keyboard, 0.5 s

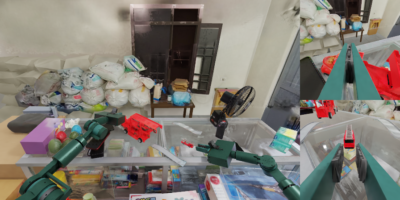R 278 588 603, -71 34 62, 66 1 75, 19. L -195 502 808, 29 35 89, 95 0 -31, 0. Base. Camera 614, 0 44 90, 100 0 0

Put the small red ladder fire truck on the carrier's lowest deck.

R> a12 f1 w10 x1
